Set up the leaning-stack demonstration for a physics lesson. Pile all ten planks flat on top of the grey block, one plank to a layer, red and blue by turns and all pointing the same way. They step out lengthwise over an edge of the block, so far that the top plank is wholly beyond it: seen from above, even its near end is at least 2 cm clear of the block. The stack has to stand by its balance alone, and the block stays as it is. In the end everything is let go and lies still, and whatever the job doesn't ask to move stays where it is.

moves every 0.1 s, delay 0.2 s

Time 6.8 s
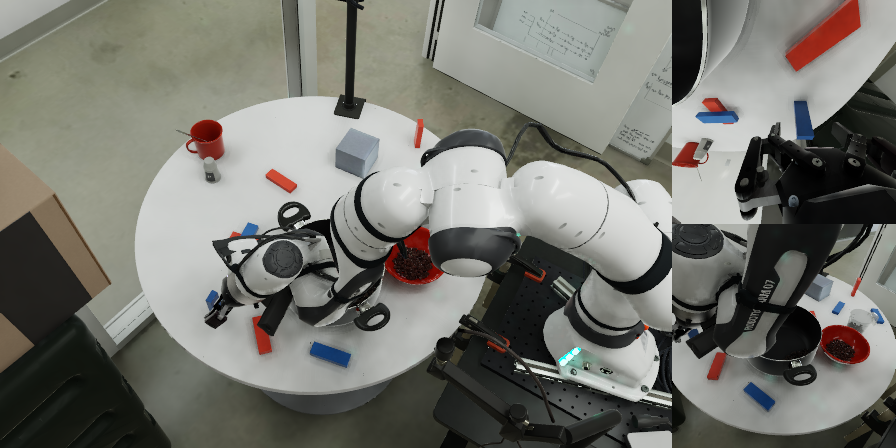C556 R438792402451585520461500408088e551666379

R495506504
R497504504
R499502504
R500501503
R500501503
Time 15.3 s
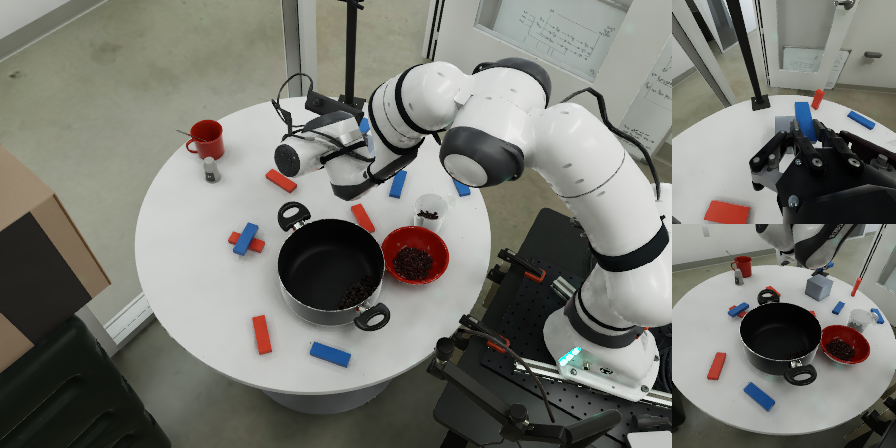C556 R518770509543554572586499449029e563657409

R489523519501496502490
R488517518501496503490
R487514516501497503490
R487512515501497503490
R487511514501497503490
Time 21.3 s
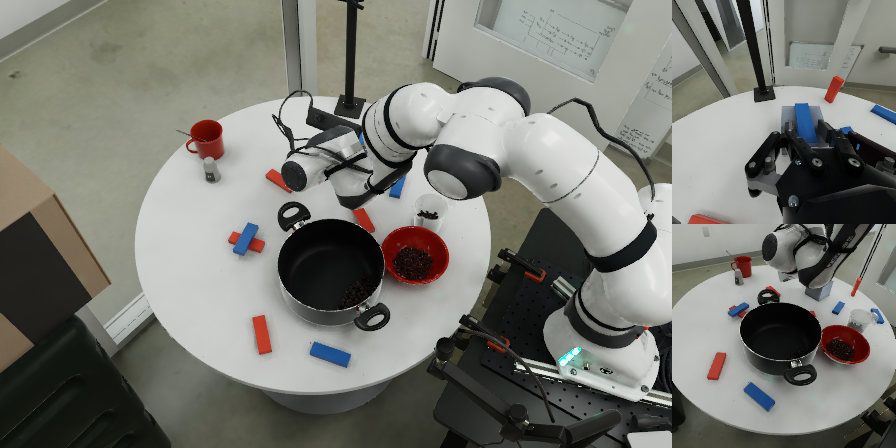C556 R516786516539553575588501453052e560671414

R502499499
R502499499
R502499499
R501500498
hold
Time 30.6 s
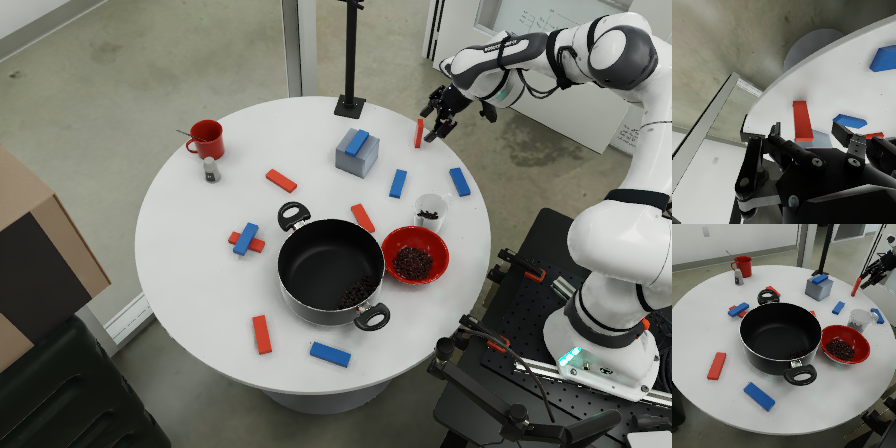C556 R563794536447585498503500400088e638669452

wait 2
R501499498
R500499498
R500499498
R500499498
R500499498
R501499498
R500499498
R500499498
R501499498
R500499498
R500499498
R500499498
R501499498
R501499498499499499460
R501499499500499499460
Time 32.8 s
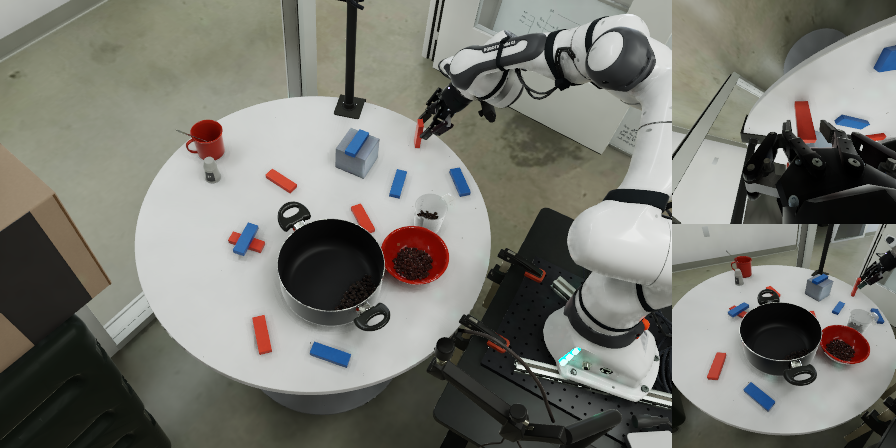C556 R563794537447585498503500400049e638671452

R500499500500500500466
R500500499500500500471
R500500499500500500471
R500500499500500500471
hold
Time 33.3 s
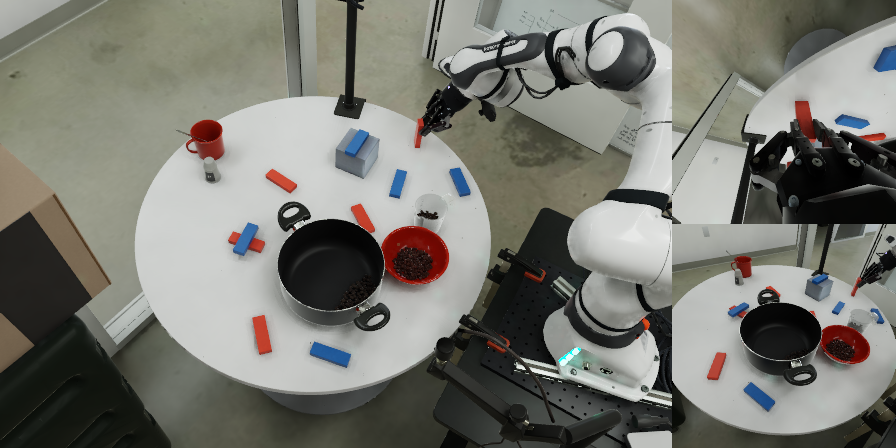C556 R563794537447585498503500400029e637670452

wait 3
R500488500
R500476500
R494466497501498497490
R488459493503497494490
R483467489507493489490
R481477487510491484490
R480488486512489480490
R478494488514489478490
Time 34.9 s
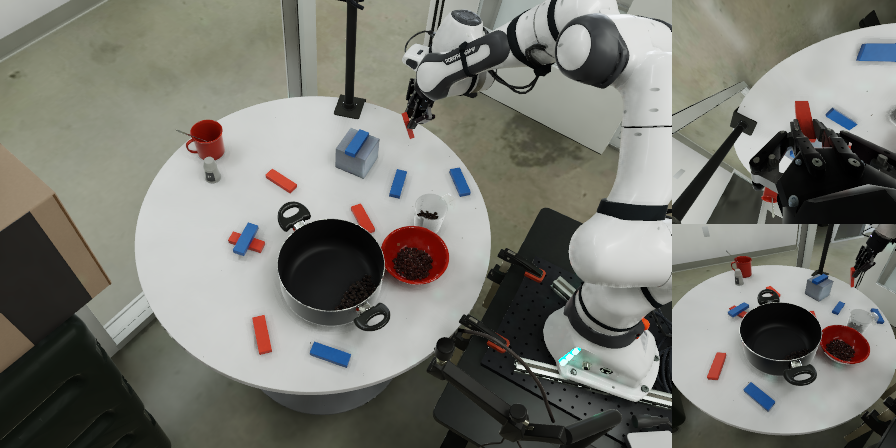C556 R552781531475597506524512404029e618652445

R474495489515487481490
R473496488515487481490
R472498487514486481490
R472499486513486481490
R473500486513486480490
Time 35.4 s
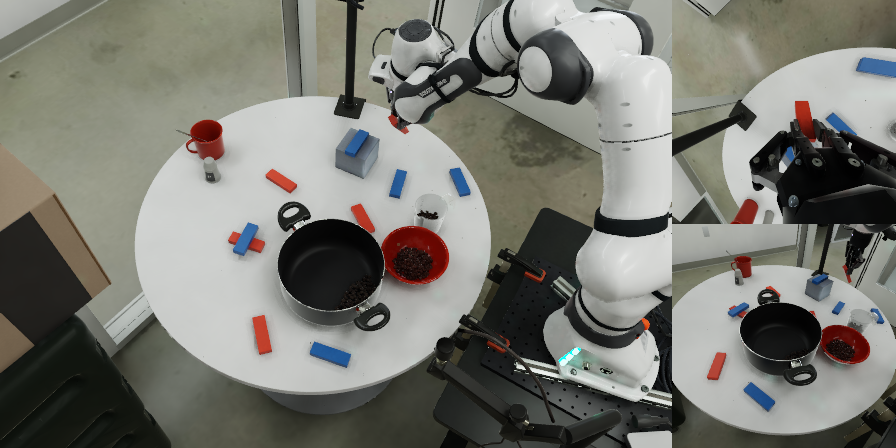C556 R543777527501597524544521413029e598647435

R474500487513487479490
R473499488513487479490
R470499489512487479490
R468500490512486479490
R467503492513486479490
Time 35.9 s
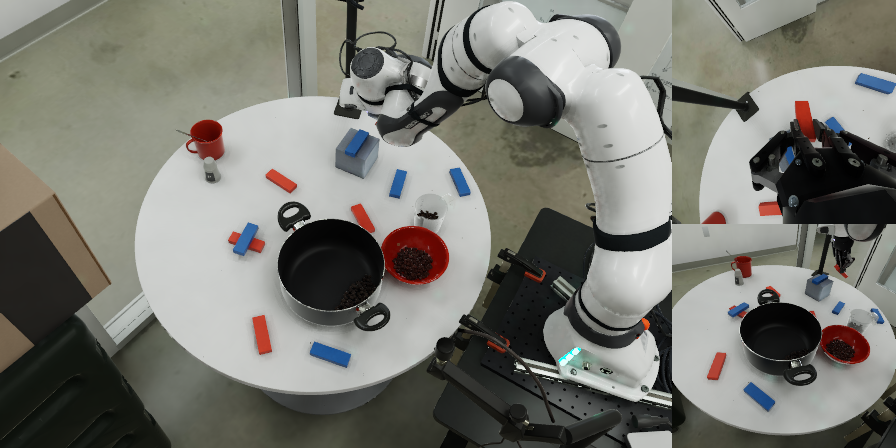C556 R535774522520589541562521424029e584646425

R466506493513485478490
R465510493513485478490
R464511494513485478490
R468513496513485478490
R471515498513485478490
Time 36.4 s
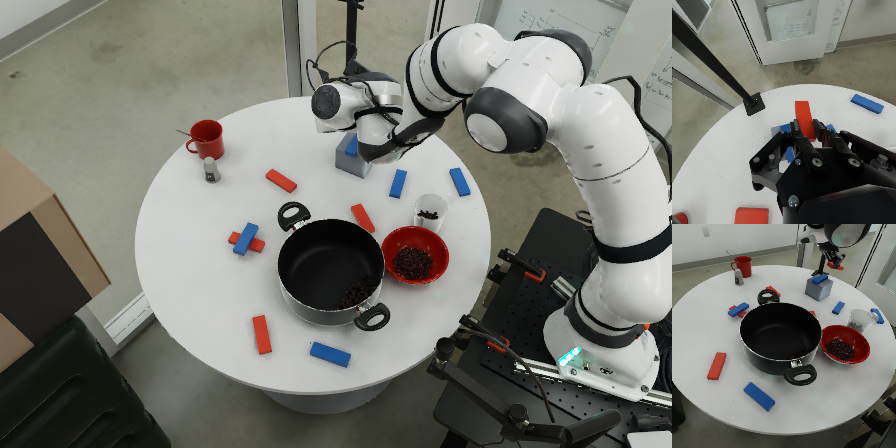C556 R527769517534574558577513438029e573648415

R473523498510488483490
R474529498508491488490
R475532498505493491490
R477530500503494494490
R481529501502495496490
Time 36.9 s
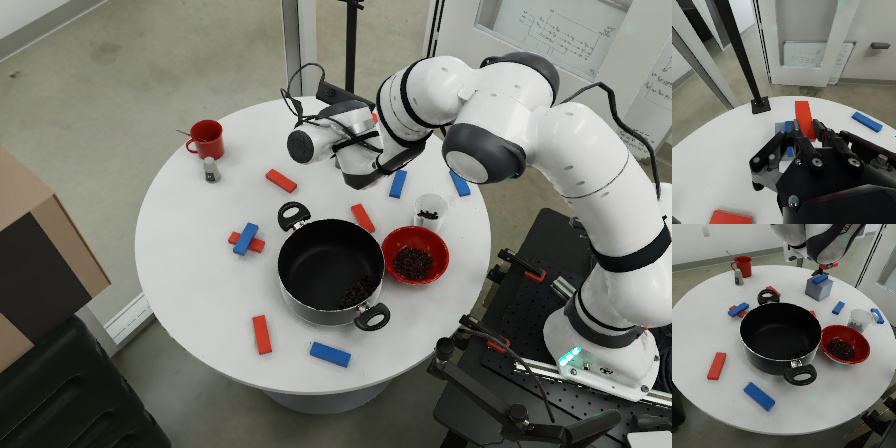C556 R521769514540557572586503449029e564655409

R484528502501496497490
R487527501501497498490
R488528500501497498490
R488529499500497498490
R488529498500497498490
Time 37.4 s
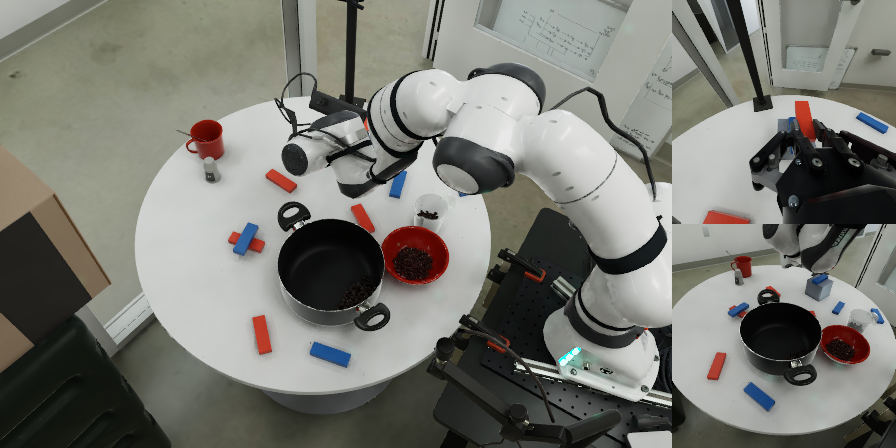C556 R519773514541554574587501451029e561660409

R488526498500497498490
R488523498500497499490
R489521498500497499490
R489520498500497499490
R489520498500497499490
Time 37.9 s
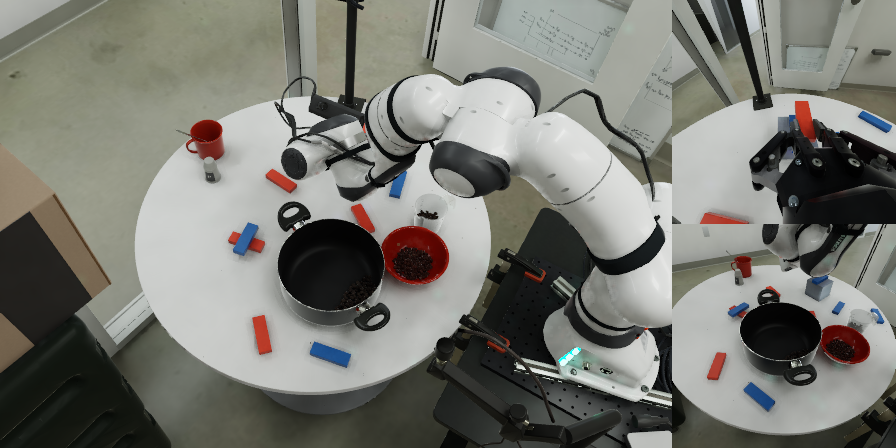C556 R518776514541554574587501451029e560662409

R489520497500497499490
R490519497
R492516497
R495509499
R498502501
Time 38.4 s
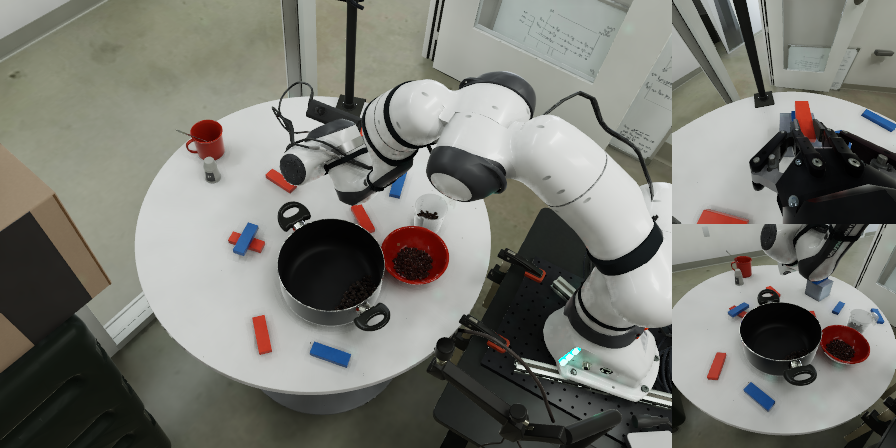C556 R517779514540553575588501453029e559665409

R500497501
R501496501
R502497500
R504497500
R503498499
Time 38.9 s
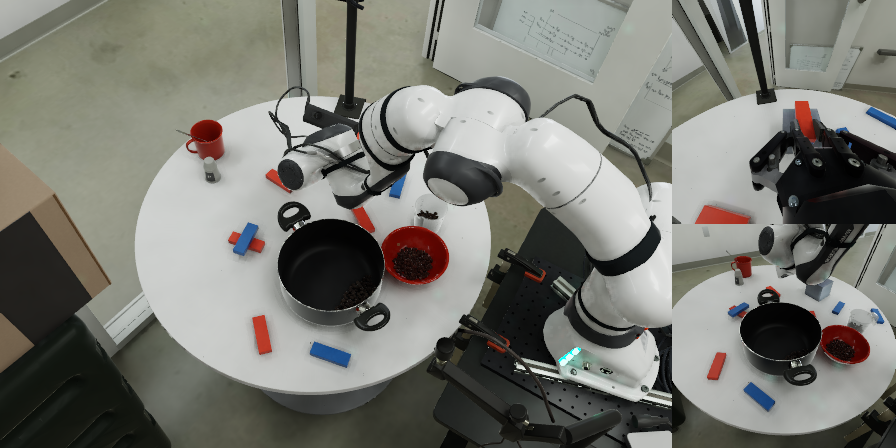C556 R515781514539553576589501454029e559667410

R503498498
R502498497
R501498497
R501498497
R502499497
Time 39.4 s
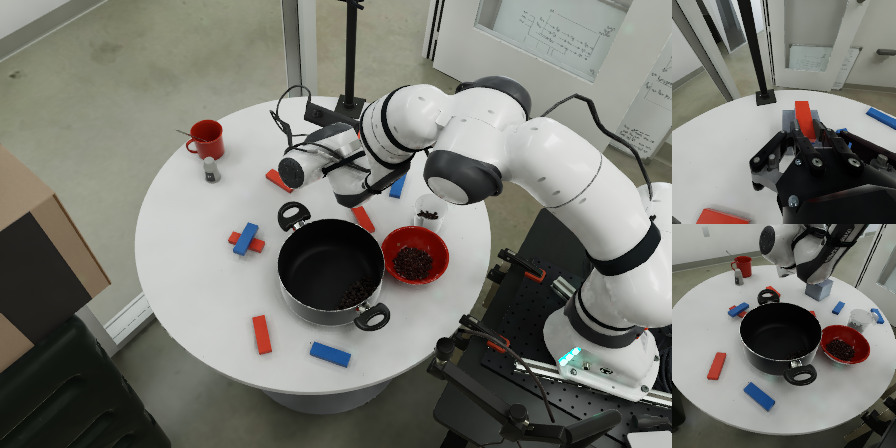C556 R515781515539553575588501453029e559667410

R503500497
R503500498
R502500499
hold
hold
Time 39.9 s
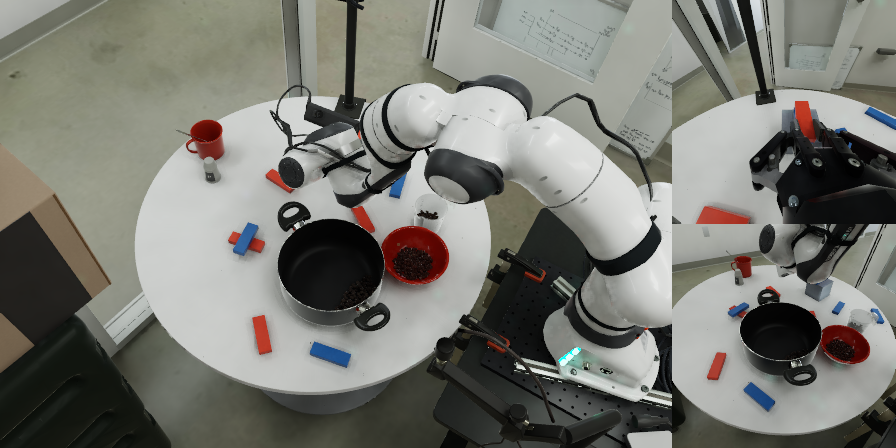C556 R515781514539553575588501453029e559667410

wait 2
R500503501
R499506501500500499490
R499508501
R499507502
R499507502
R499506502
R499506502
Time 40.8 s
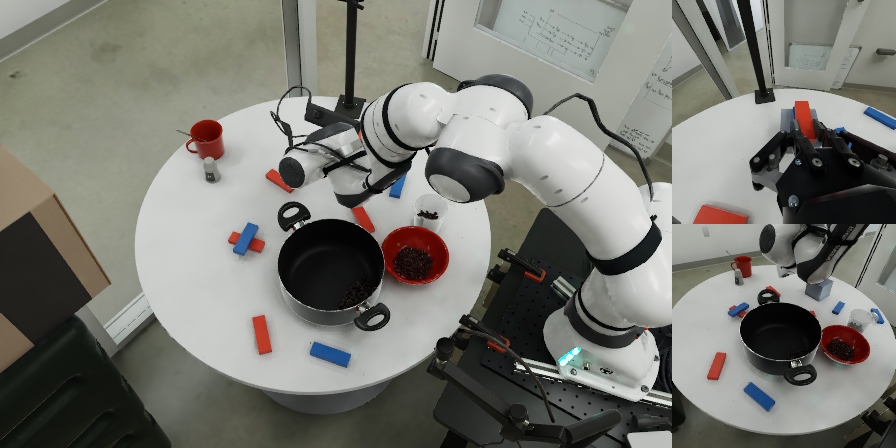C556 R516781513539554575588500453029e559666410

R499506502
R499506503
R499505503
R498504503
R497502503
R496500504
R497499503
R498499502
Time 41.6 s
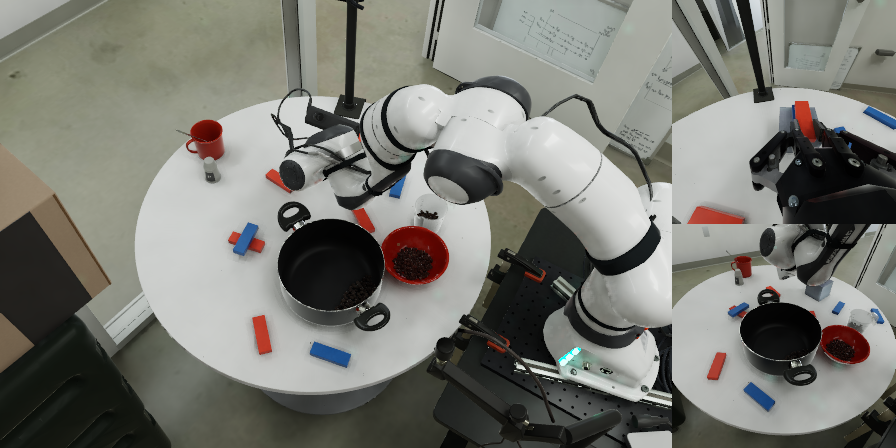C556 R516783513540553575588499453029e559668410

hold
hold
hold
hold
hold
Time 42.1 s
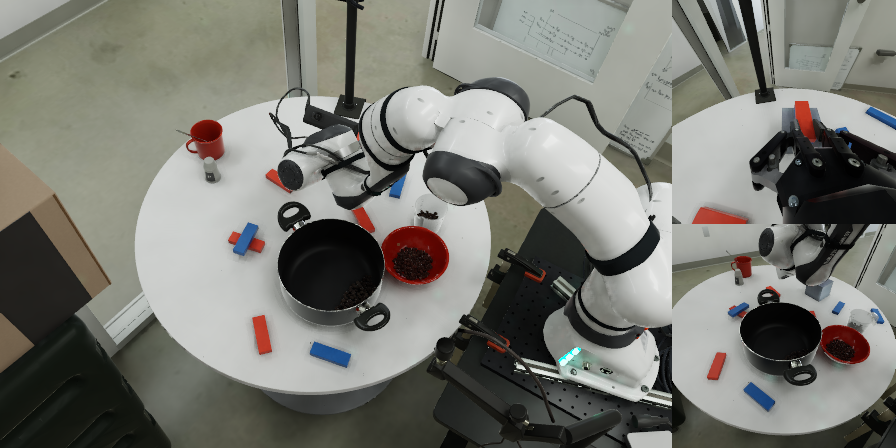C556 R515782514540553575588500453029e559668410

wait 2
R500501499500500500535
R500501499500500500535
R500501499500500500535
R500500499500500500526
R500500499500500500516
R500500499500500500507
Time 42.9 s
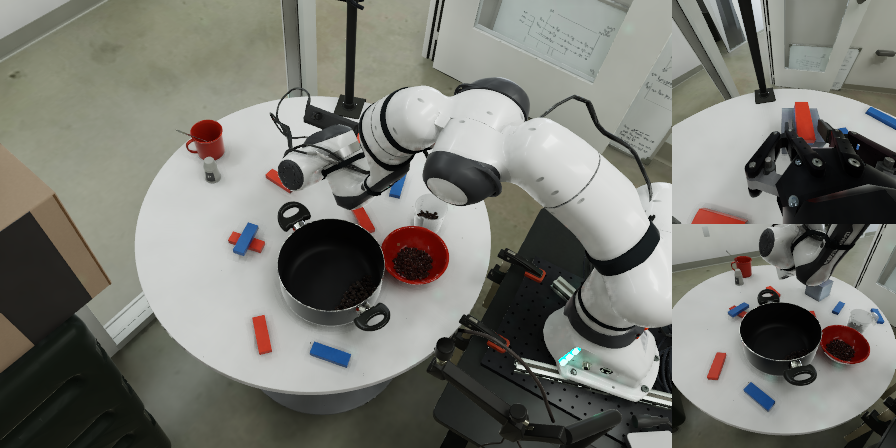C556 R516782514540553575588500453052e559668410

hold
hold
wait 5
R501488500500500500510
R500476500500500500510
R507465496497499502522
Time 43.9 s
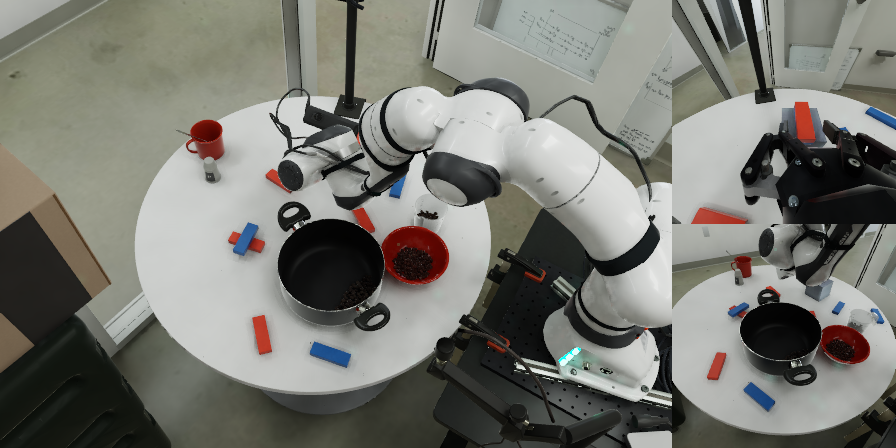C556 R515782514540553575588500453065e559668410

R514456491493499503514
R521464487485497505512
R524476484478496508500
R529490481474495510500
R532499479472494511500
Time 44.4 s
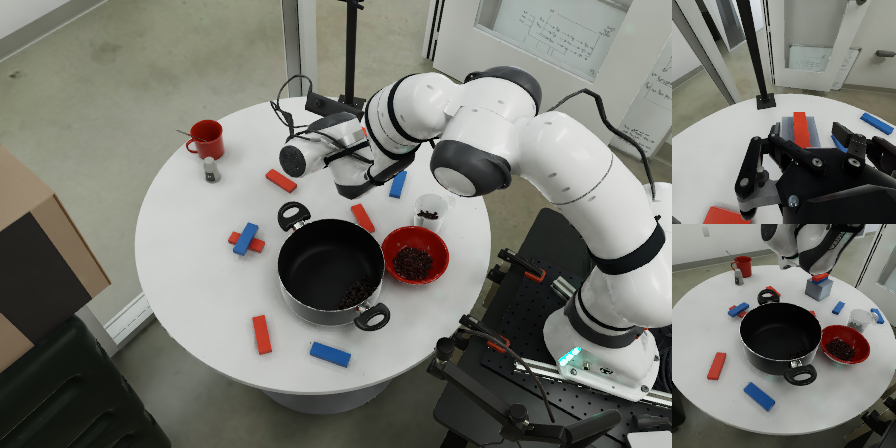C556 R517773515538556573589500454088e562660410

R532503476471493512500
R531504474471493512500
R529503473472493513500
R527501473473493513500
R525501474474492513500
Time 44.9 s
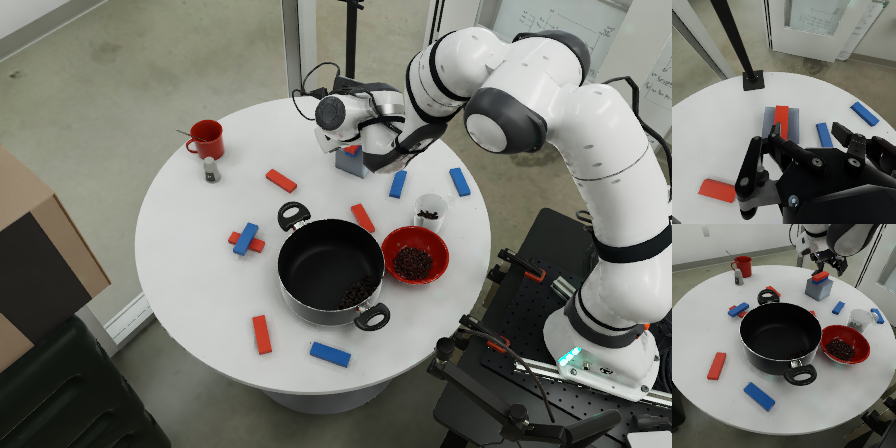C556 R528775511527581552591496458088e575647417

R523501476474492513500
R520502478475492513500
R517503480475492513500
R514504483476492513500
R512505484476492513500
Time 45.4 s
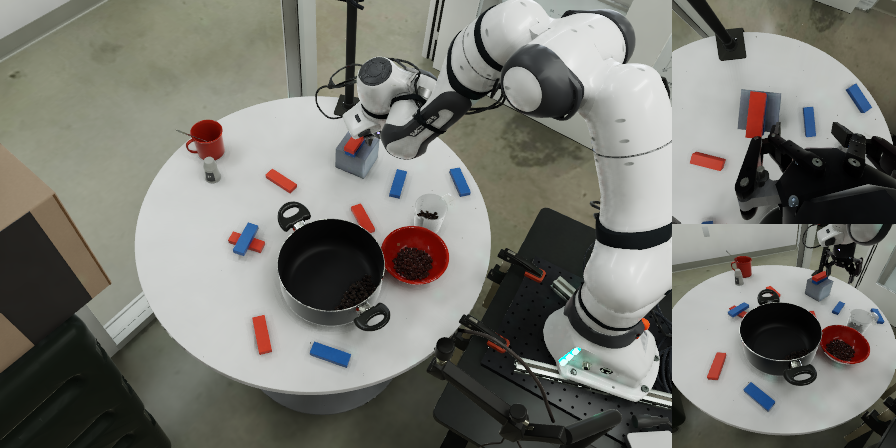C556 R538780505513596523593496463088e590642426

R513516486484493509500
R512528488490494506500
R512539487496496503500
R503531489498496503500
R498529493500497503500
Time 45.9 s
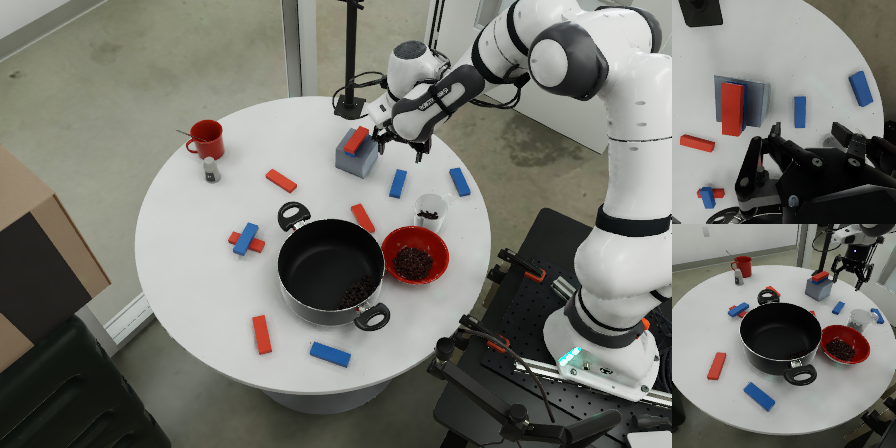C556 R545786501503600501595498468088e601643434

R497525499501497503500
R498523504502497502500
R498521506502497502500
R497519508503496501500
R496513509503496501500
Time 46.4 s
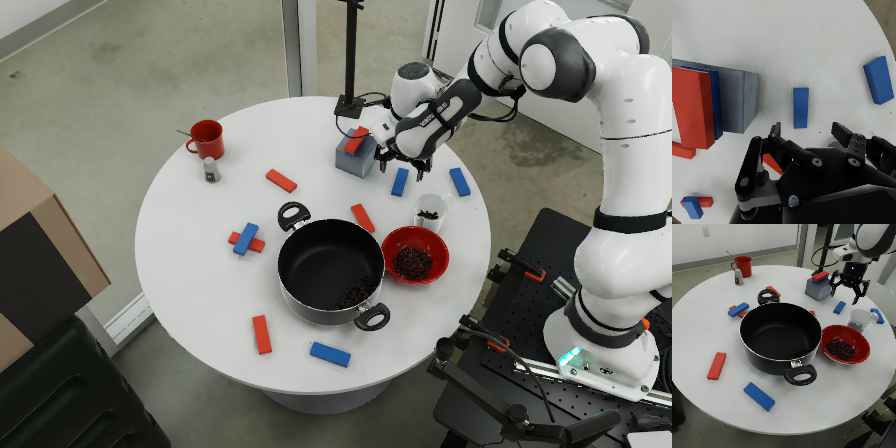C556 R547798496501600497595498468088e600649438

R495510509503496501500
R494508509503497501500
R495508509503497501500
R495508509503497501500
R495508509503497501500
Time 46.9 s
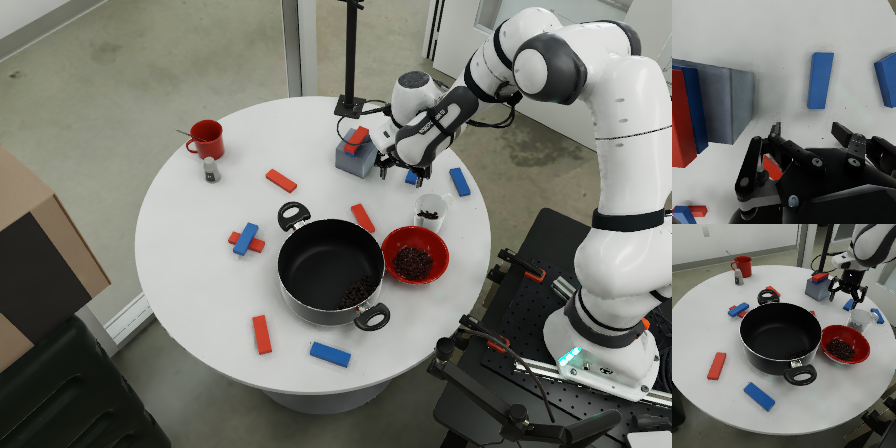C556 R547804496501600497595498468088e599653440

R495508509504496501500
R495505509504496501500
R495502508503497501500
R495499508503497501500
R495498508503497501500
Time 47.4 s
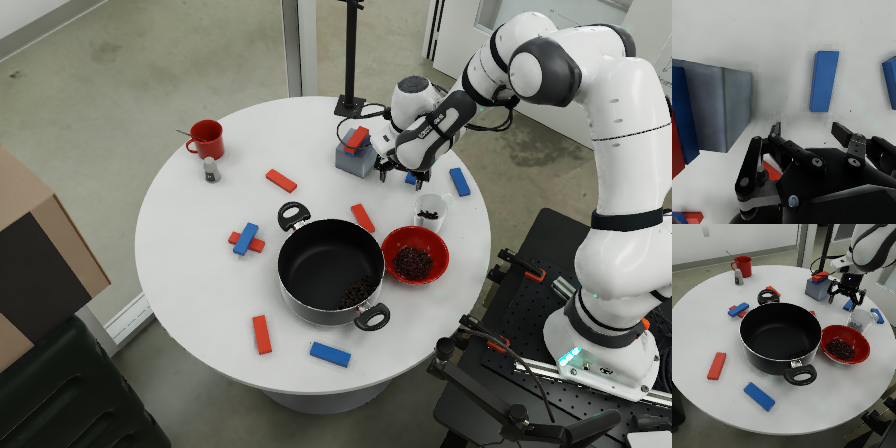C556 R547807496501600497595499469088e599656441

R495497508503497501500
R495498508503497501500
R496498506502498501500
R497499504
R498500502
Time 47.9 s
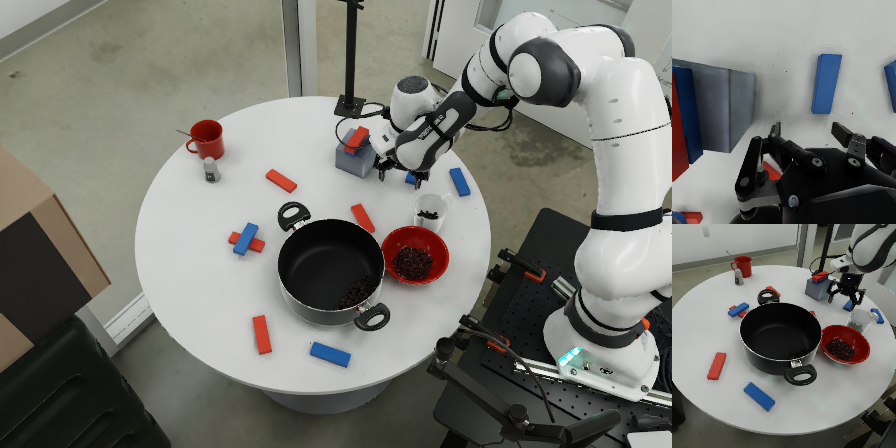C556 R546807498500600499596499470088e599656441

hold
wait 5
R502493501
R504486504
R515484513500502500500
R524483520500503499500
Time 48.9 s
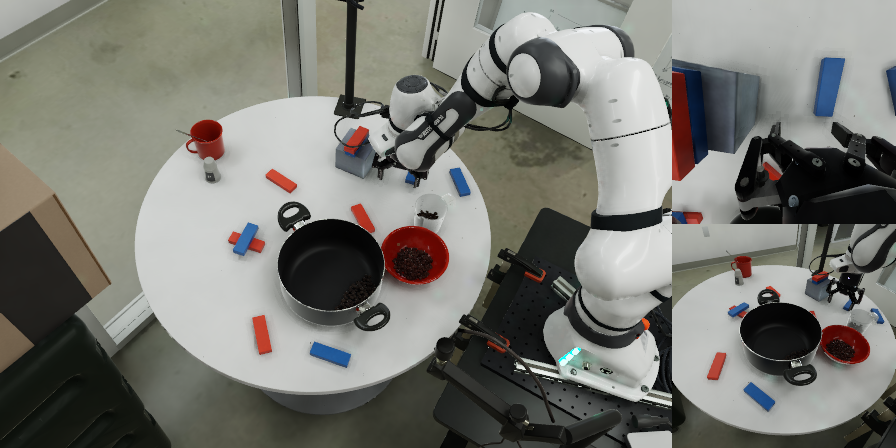C556 R546807499500600500596500471088e598656442

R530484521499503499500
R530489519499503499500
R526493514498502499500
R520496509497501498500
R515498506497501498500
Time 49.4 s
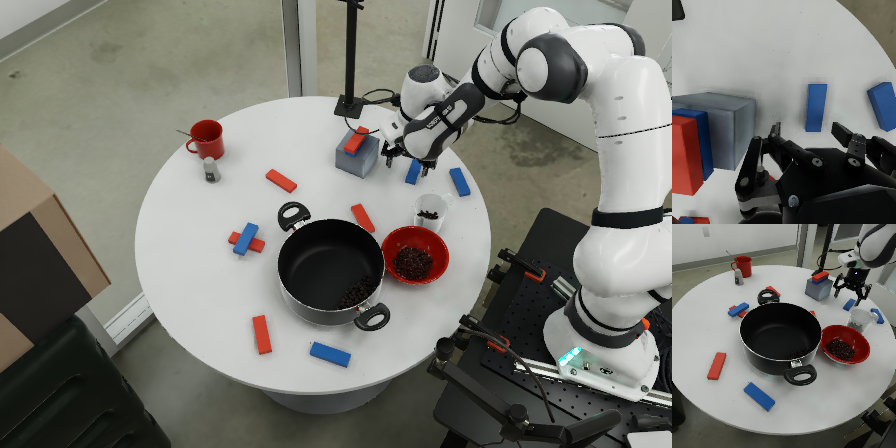C556 R552804507498600502594502467088e603656443

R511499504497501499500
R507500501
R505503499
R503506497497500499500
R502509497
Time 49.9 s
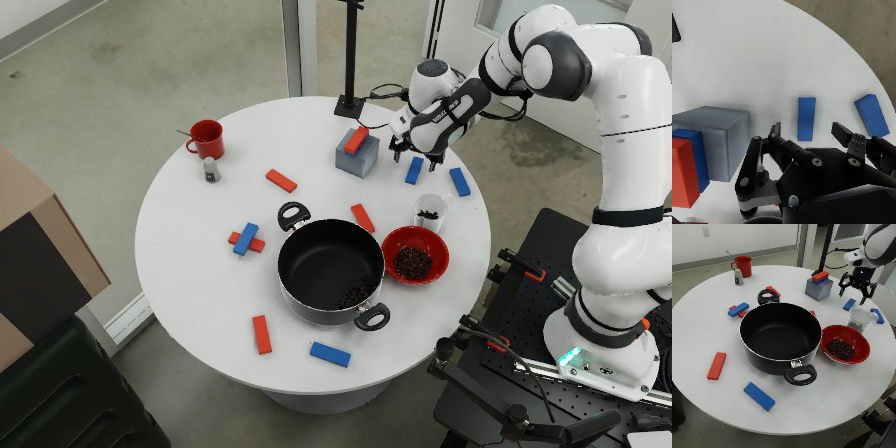C556 R557804511499600502594502466088e605656444

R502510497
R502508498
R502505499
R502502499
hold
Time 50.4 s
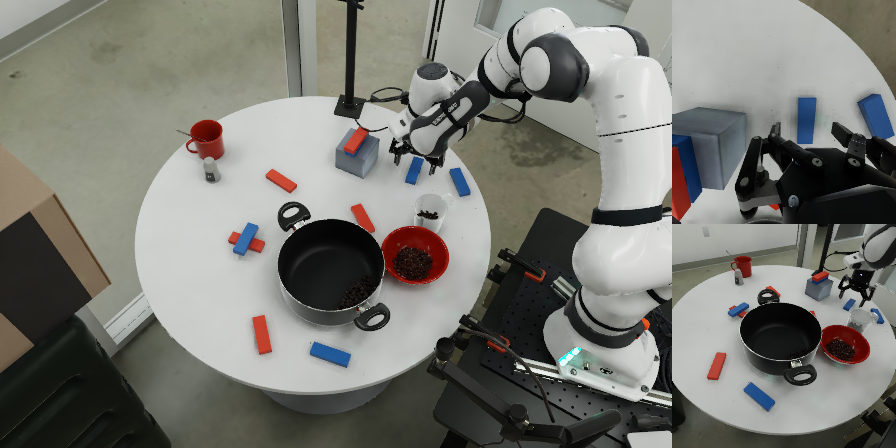C556 R557806510499600501594501465088e605658445

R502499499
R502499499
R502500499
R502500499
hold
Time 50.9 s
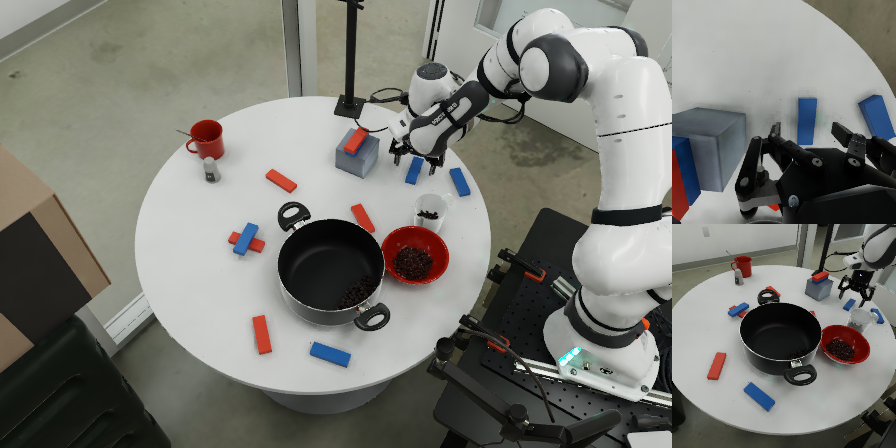C556 R557807510499600500594501466088e605659445

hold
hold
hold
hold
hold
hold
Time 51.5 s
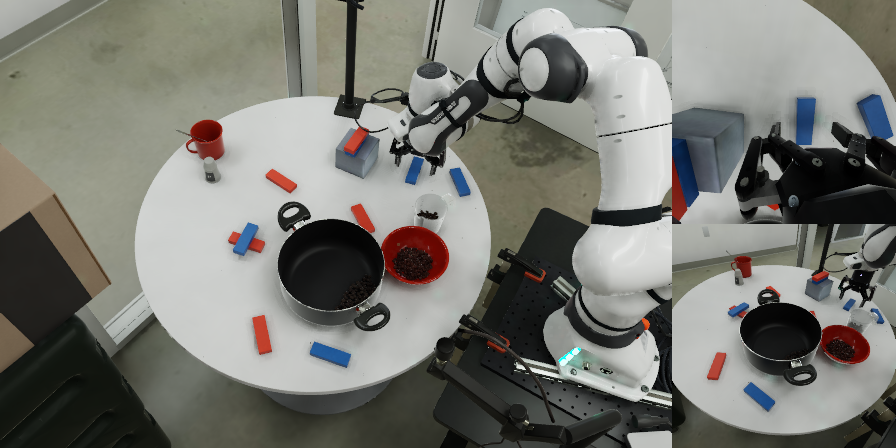C556 R558807510500600499594500466088e605659445

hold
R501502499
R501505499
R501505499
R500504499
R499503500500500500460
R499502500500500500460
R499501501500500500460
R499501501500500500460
